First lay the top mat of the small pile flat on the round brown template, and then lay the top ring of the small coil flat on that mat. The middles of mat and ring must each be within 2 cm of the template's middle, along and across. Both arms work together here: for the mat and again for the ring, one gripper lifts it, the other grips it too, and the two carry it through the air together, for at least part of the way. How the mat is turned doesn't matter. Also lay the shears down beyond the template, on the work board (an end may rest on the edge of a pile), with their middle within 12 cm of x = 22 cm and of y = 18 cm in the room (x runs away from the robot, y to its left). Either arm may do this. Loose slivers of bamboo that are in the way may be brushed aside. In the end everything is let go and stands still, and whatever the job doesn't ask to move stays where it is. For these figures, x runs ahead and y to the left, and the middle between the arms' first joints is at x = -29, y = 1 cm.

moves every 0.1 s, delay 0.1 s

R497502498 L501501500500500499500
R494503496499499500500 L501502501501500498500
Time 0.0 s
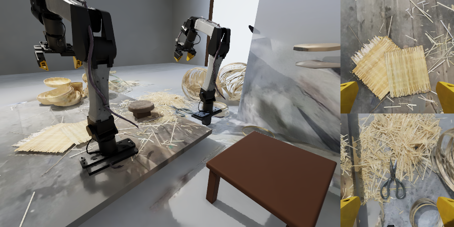C523 R521522532472589537579500561094 L383519418468587537577501564094

R486506490497499501500 L503504502502499495500
R478508485496498502500 L504506503503499492500
R472512480494498503493 L506509503505498488493
R469513478493499503493 L506510504506498487493
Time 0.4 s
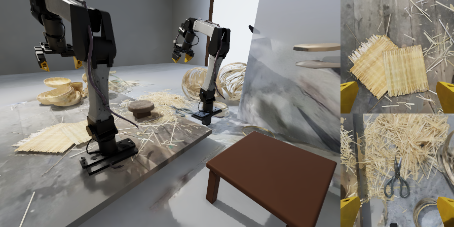C523 R516524529470590532577502564092 L383520418471588537576497565092

R468514477493500503492 L508509505507498486493
R467514477493500503500 L509509506507499485500
R467515478492501503495 L509509507507499485494
R467515478492501503500 L509509507508498485500
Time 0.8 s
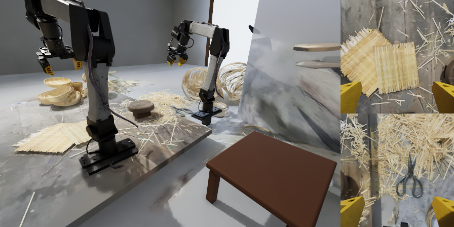C523 R505529521467591524573509567082 L385523418482589541573485566083

R467516477492501503495 L509509507508498485495
R466516476491500503500 L509508506508498485500
R466516475491500503494 L509508507508498485494
R466516475491500503500 L509508507508498485500
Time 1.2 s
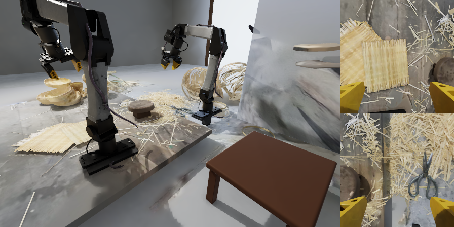C523 R495535513465592516572515568076 L387526419493589545568471567076

R466516473490499503494 L510508507508498485494
R466516473490499503500 L509507507508498485500
R465516472489499503495 L509507507508498485495
R465516472489499503500 L509507507508498485500
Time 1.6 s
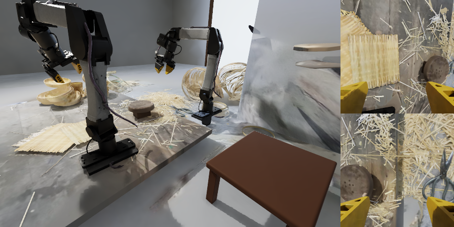C523 R484540506463593508569522569069 L389529421503586550561459567069

R465516471489498503495 L509506506509498485495
R466516471489498503500 L509506506509498485500
R467516470489498502494 L509505507509498485494
R467516470489498502500 L509505507509498485500
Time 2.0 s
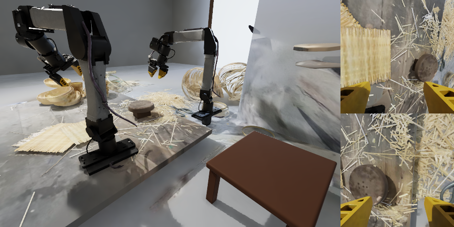C523 R472545498460592499566529569062 L391533421513582555553447566062

R466516470489498502494 L508505507509498485495
R466515470490498502500 L508505507509497484500
R466514470490497502495 L508504507509497485494
R465512470490497503500 L508504507509497485500
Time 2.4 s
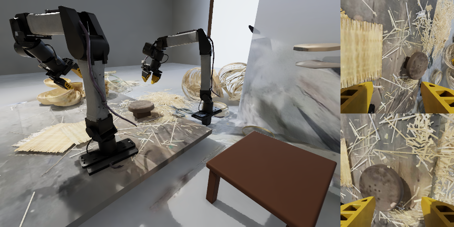C523 R462552490460591489564536568055 L393536423523576560543437564056

R463509470490497504495 L507502506508498487500
R461506470490497505500 L506501506507498488500
R460503470490497506494 L503499505506499492500
R459502471490497506500 L502498504506499494500
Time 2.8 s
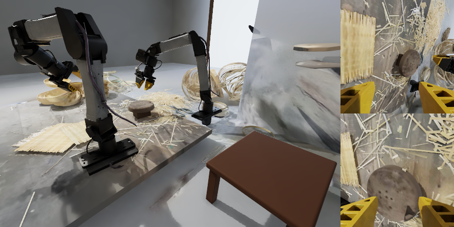C523 R452560481460590480562542567048 L394537424530571564534429562052

R460502470490497506495 L501497503505499496500
R459502470490497506500 L502498503504500497500
R460502469490497505494 L501498503504500498500
R459502469489496505500 L501498502503500498500
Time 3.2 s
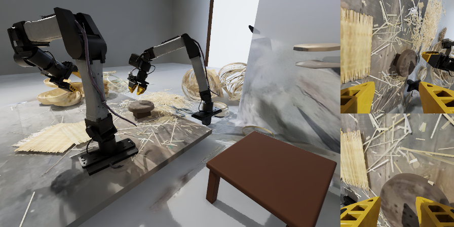C523 R442565474459587472558549565041 L395537424532569566531427561052

R459502469489496505494 L501498502503500499500
R460502469490496506500
R460502468490496506495
R461502468490496505500
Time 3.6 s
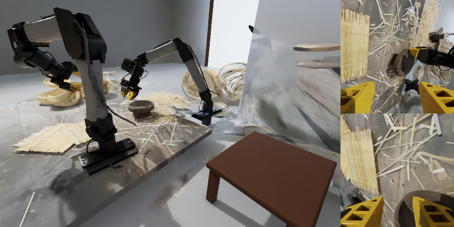C523 R430571466458583463555556562034 L395537425533566567530425559052

R460503468489496505495
R461504468489496505500
R462505468490496505495
R464506468490496504500
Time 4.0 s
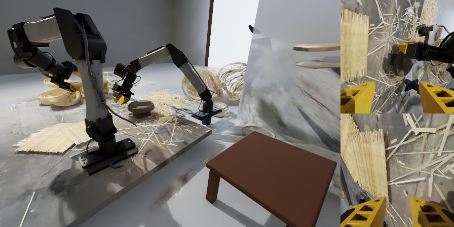C523 R419576458457578455552562559027 L395537425533566568530425559052

R469510471492496504500
R473514473493497504500
R480518478495498503500
R485518481496498502500
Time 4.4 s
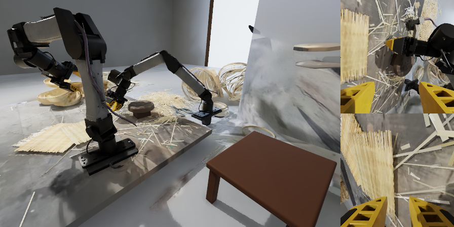C523 R411583451457575449549567556025 L395537425533566568530425559052

R488515484497499502500
R490505488497499503500
R492504489498499503500
R493506489498498502500
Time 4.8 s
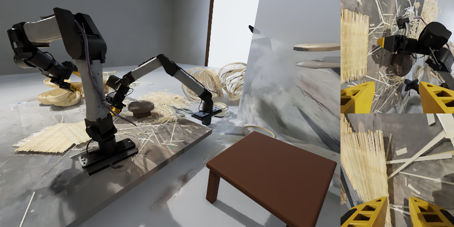C523 R408589449456573448549568555025 L395537425533566568530425559052

R496511489
R497514489
R496510489
R497506489
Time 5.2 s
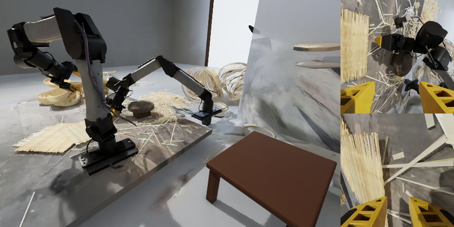C523 R408592449456573448548568555025 L395537425533566568530425559052

R497506489
R498509489
R499511489
R500511490
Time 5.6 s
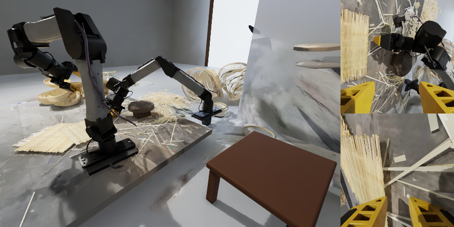C523 R406592449454572448547569555025 L395537425533566568530425559052

R501511490
R501510490
R501510490
R501510490
R501510490
R502510491
R502510492
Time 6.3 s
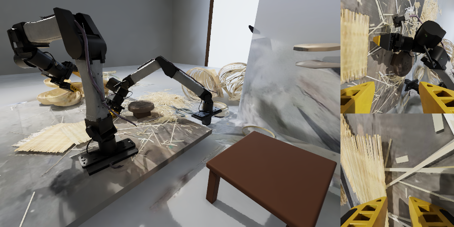C523 R406592448454571447546570554025 L395537425533566567530425559052

R502510494
R502510497
R503510498
R503510500
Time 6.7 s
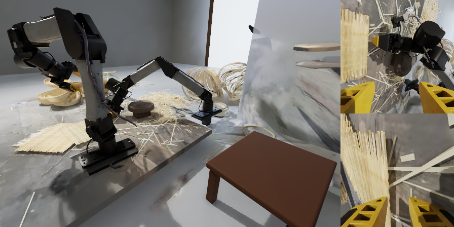C523 R406592446454570446545571554025 L395537425533566567530425559052

R503510500
R503510500
R503510500
R503510500
R503510500
R503509500
R503510500
R500502497501504498500
R498494495501508498500
R495494492501508498500
R493495492501506498500
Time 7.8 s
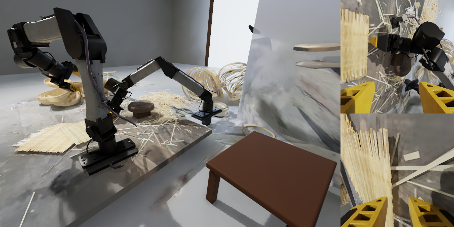C523 R405592444454571446547571553025 L395537425533566567530425559052

R490494496501504499500
R488493499501504500500
R488493500501503501500
R491493502501503501500
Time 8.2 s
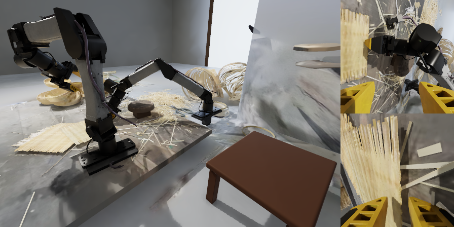C523 R403593440454571447550570551024 L395537425533566567530425559052

R492495503502503501500
R492496503502503501500
R492497502502503501500
R493498502502502501500
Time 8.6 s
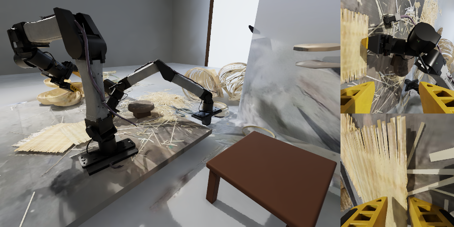C523 R401593438454571447549571551024 L395537425533566567530425559052

R495498504
R497498506
R498498507502502500500
R498498507502503499500
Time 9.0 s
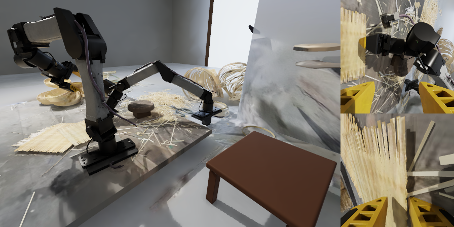C523 R400593437453570447549571551024 L395537425533566567530425559052

R498498507502503499500
R498498507502503500500
R499498507
R499498507
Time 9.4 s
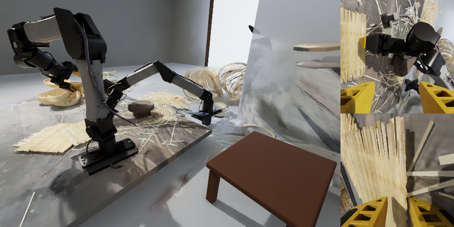C523 R400593437453571447549571551024 L395537425533566567530425559052

R499498507
R499498506
R499498506
R499498506
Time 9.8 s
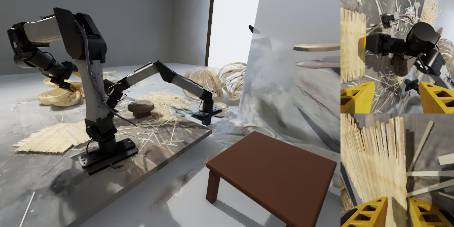C523 R400593437453571447550571551024 L395537425533566567530425559052

R499498506
R499498506
R499498506
R499499506
R499498506
R499498506502501500475
R499498506502501500475
R499495503500500501488
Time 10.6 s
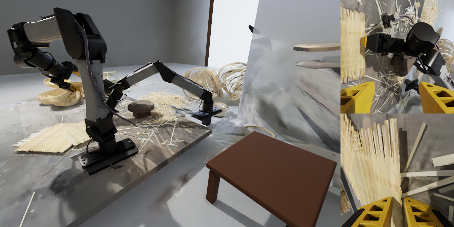C523 R400593438453572449551569551012 L395537425533566567530425559052

R499496503500500501488
R499496503500500501488
R500497503
R500497502
R500497501
R500495500498500502490
R500493499497500503490
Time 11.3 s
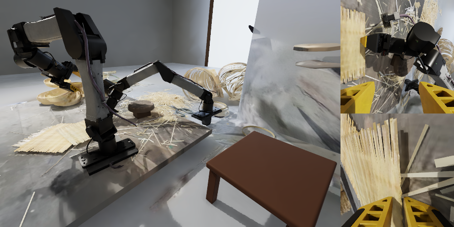C523 R400593438453572449550570551012 L395537425533566567530425559052

R501488499493500507490
R501483498489499509490
R502476498485499511490
R502468498482499513490
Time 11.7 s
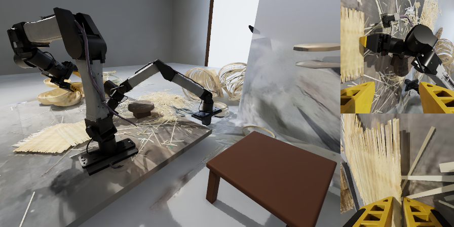C523 R399593437446564445543576548010 L395537425533566567530425559052

R502459496480499513491
R501449494479498513492
R501438495481497513493
R503431497482497513494
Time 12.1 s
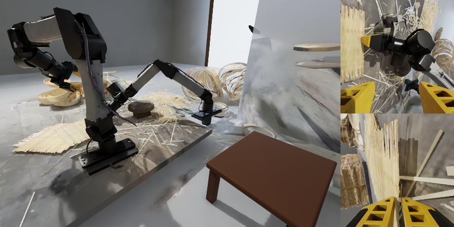C523 R398589437437548438532588535006 L395537425533566567530425559052

R509429503485496511495
R514430508488496510500
R518432514490496509500
R521433517492495509500
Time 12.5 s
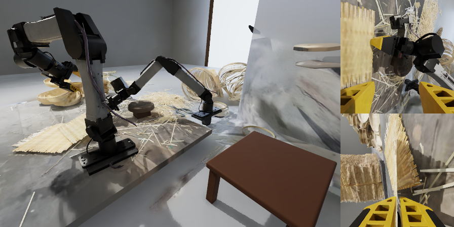C523 R399578439433536434527593524003 L395537425533566567530425559052

R523436518493495509500
R525438518493495511498
R528446519494495512498
R531454521494495511498
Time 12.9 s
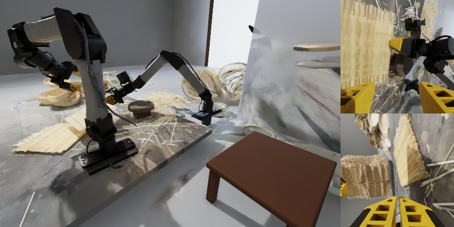C523 R405568448431530434524595519002 L395537425533566567530425559052

R532462523494495510498
R533466524494495510498 L500500501
R534468524495495510498 L500504506503500499500
R535468523495495510498 L501507511506500498500
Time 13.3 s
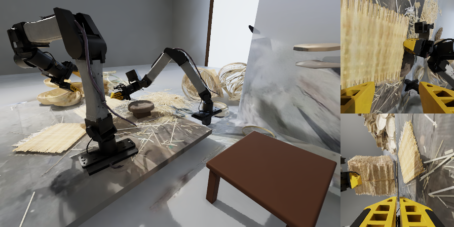C523 R414565458428524435520597514002 L395537425533566568530425559052

R535467523495495510498 L503513520511500496500
R535467523495494510498 L505514528516500494500
R534469521496494510498 L509514533519501492500
R533470520496494510498 L511512534520501490500
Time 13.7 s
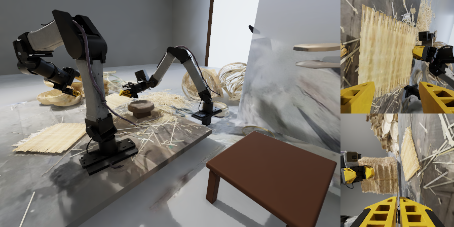C523 R423564469425519436517598509002 L393544430531559574531420551052

R531471516497494510498 L512509532518501489500
R529472514497494509498 L512507529517501488500
R526473510498493509498 L512506525514501488500
R523473508498493508498 L513506521512502487500
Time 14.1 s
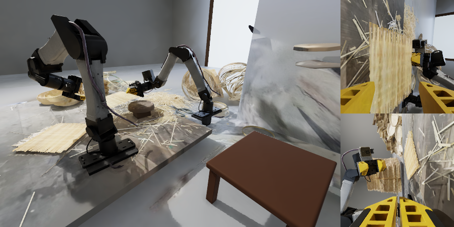C523 R430563478423513437513599505002 L393549440532543584530411534052

R518474502499493508498 L512503513508502488500
R516474500500493508498 L511503512506502489500
R515474499500494507498 L509505513506502491500
R513474499501494507498 L509506511505502491500
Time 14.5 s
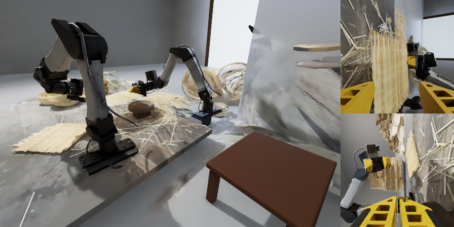C523 R434563481424511436512599503002 L394551445533532588526407524052

R512474499501494508498 L510507509503502490500
R511474499501494508498 L508507508503502491500
R512475498501494507498 L508507509503503492500
R511477498501495507498 L508508507502503491500
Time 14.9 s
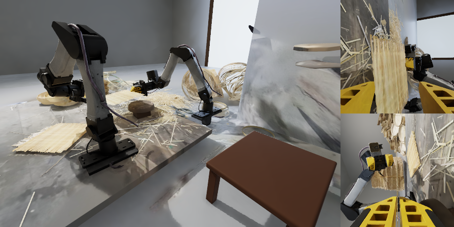C523 R435562483423509436511599502002 L395551448534526590525405518052

R510476497502495507498 L508509507501503491500
R509476496502494507498 L508510508502502492500
R509476496502494507498 L508509507501503493500
R508477496502494507498 L509509504498502491500
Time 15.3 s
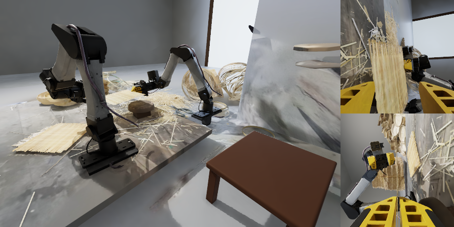C523 R436562483423509436510599502002 L395552450534521592524404513052

R508477495502495507498 L507507502498503493500
R508477495502495507498 L506506502499503495500
R507477495502495506498 L505505502500503497500
R506480496501495505498 L505505503500503498500
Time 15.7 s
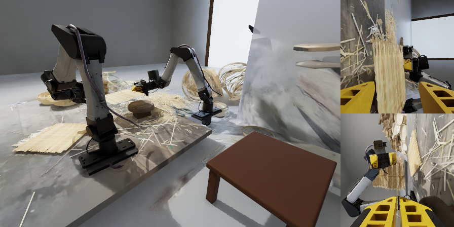C523 R437561483424508436508600502002 L396553450535521591519403515052

R504487497501497504498 L504503502
R502495499 L503501502
hold
hold
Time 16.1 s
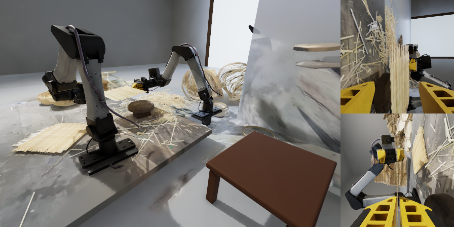C523 R438557482426505433504600503002 L397554450538520590517403515052

hold
hold
L500503502500498501500
L502506503501496501500
L505513504498494498493
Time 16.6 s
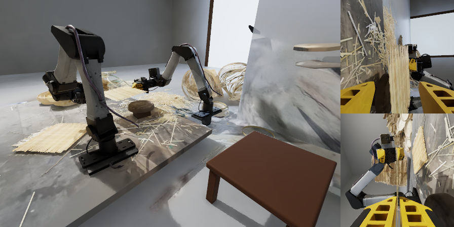C523 R438556482426505433504600503002 L397554451537519591521403511052

L507517504496492494493
L505514509495491494495
L504512512494492493500
L502511512494492493500
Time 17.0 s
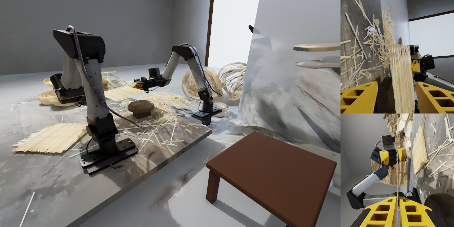C523 R438556482426505433504600503002 L400556454534517592523403510045

L500511510495493494500
L498510506495493495500
L497508506496494496500
L497506506497495497500
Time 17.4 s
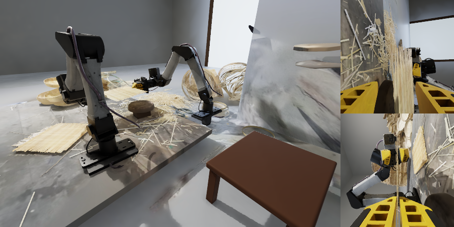C523 R438556482426505433504600503002 L401558457532518593519403512044

L498505507497496498500
L499505508497496498500
L498503507498496499500
L496502505498496499500
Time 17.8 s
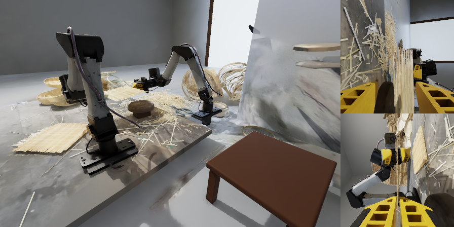C523 R438556482426505433504600503002 L403559459532519593518403513044

L494502503498496499500
L494501502499496500500
L494501502499496500500
L495500502499497500500
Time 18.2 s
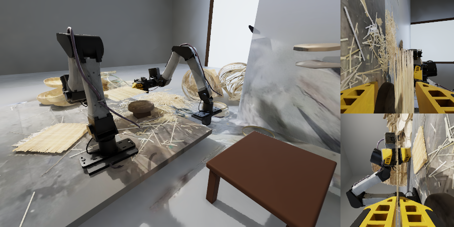C523 R438556482426505433504600503002 L403559460532519593517402514044

L496501501
L497500501
L498500501
hold
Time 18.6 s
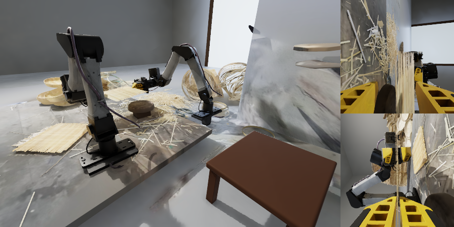C523 R438556482426505433504600503002 L402559460530520593517403515044

hold
R500500500500500500504 L499499500500500500494
L500498500500500500494
L499498500500500500488
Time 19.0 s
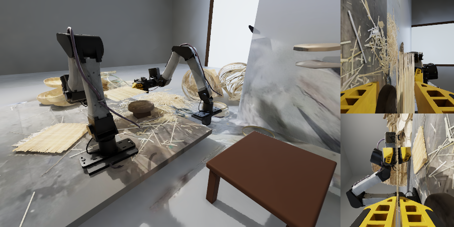C523 R438556482426505433504600503002 L402560460529520593516403516040

L499497501501500501488
L499497501501500501488
L499497501501500501488
L499497501501500501488
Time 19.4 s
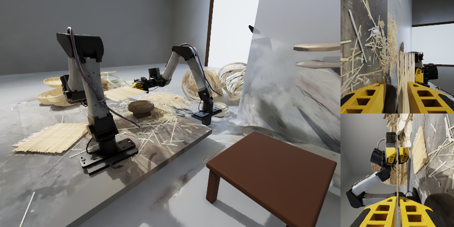C523 R438556482426505433504600503002 L402560460529520593516403516022

L500498500501500501489
R503501499 L502499500500500500492
R505502499500501499500 L505501500500501500494
R513505498501502499500 L513504501500503500495
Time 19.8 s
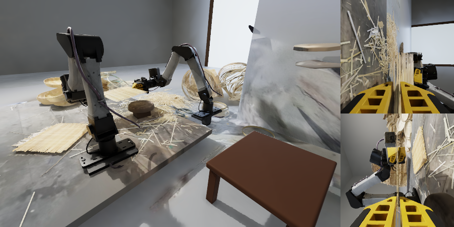C523 R438557482426505433504600503002 L402559460530520593516403516007

R519508497501504498500 L518506502500504501495
R527512496502505498500 L525510503500505502495
R531516494502505497500 L529515501500506502504
R533520494502506496500 L531518501499506501500
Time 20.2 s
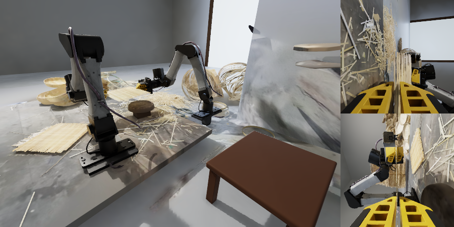C523 R446558482422507438505600505002 L407559462535519592516402514006

R533521494502506496500 L531520501498506501500
R533522494502506496500 L532519501498506501500
R532522494502506496500 L531518501499505501500
R521518495501504496500 L521515499499503501500
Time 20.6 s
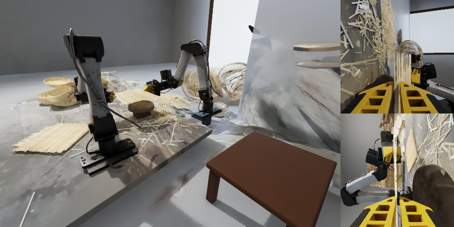C523 R457562480418510444508599507002 L418562464542518589517402512006

R518519496501503496500 L518516499498503501500
R517520496501503496500 L517516499498503501500
R516520496501503496500 L517515499499503501500
R513520496501502497500 L514516497
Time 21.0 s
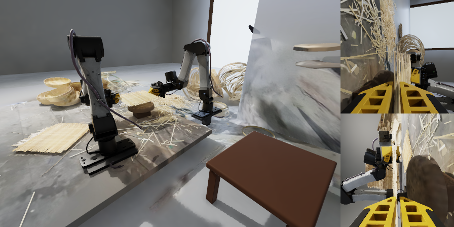C523 R464565480416512448510599507003 L423565465546519587518402512006

R510520496501502497500 L511516497
R509521496500501496500 L510517497498501501500
R506519497499501496500 L508517496497501500500
R504519498499501496500 L507516496
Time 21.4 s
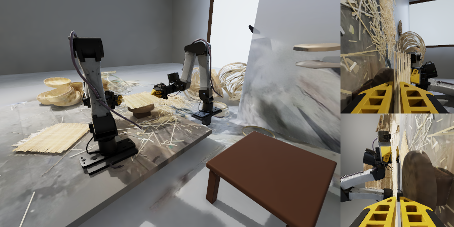C523 R467567479414513450510599509003 L426567466549518586518402510006

R503521498499500496500 L506517495
R503522498499500496500 L506518495
R502520498499500496500 L505517494497500500500
R502519498499500496500 L505515495497500500500
